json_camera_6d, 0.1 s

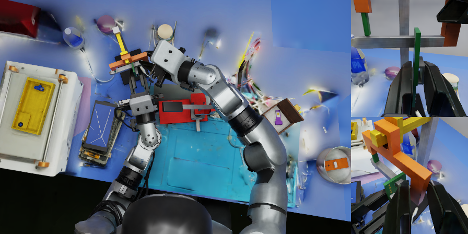R -70 -136 708, -83 -35 44, 44 -89 11, 16. L -98 -115 757, -20 -98 0, 98 -20 4, 11. Camera 873, 1 -14 -99
{"right": {"position": [-0.070, -0.136, 0.708], "rotation": [-0.349, -0.286, -0.893, 0.437, -0.892, 0.115], "gripper": 0.016}, "left": {"position": [-0.098, -0.115, 0.757], "rotation": [0.043, -0.013, -0.999, 0.979, -0.199, 0.045], "gripper": 0.011}}

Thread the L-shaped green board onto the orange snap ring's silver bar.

{"right": {"position": [-0.070, -0.135, 0.709], "rotation": [-0.350, -0.289, -0.891, 0.436, -0.892, 0.118], "gripper": 0.000}, "left": {"position": [-0.096, -0.115, 0.757], "rotation": [0.042, -0.013, -0.999, 0.980, -0.192, 0.043], "gripper": 0.024}}
